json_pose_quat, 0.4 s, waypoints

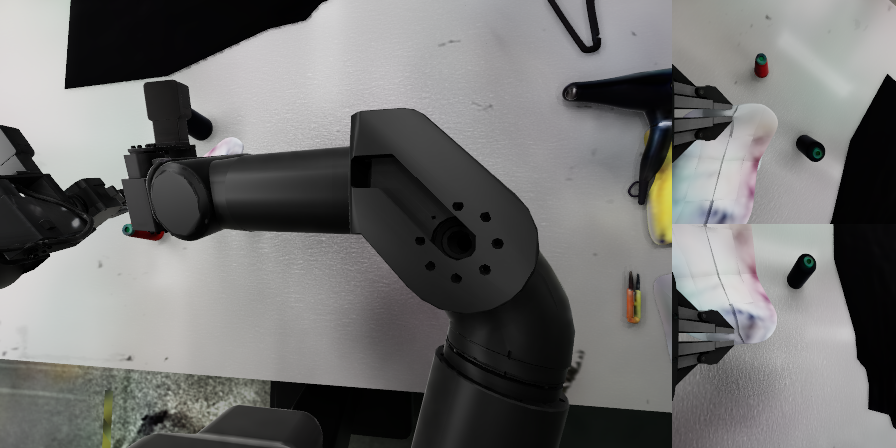R 429 80 251, 33 3 -94, 4 -100 -2, 9. L 371 268 272, 21 15 -96, 58 -81 0, 9. Camera 296 -200 792, 7 16 -98, 1 -99 -16
{"right": {"position": [0.429, 0.080, 0.251], "rotation": [0.013, -0.986, -0.018, -0.165], "gripper": 0.009}, "left": {"position": [0.371, 0.268, 0.272], "rotation": [0.040, -0.944, -0.302, -0.126], "gripper": 0.009}}

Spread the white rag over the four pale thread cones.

{"right": {"position": [0.455, 0.105, 0.212], "rotation": [0.011, -0.985, -0.033, -0.167], "gripper": 0.000}, "left": {"position": [0.388, 0.290, 0.237], "rotation": [0.043, -0.937, -0.323, -0.125], "gripper": 0.000}}
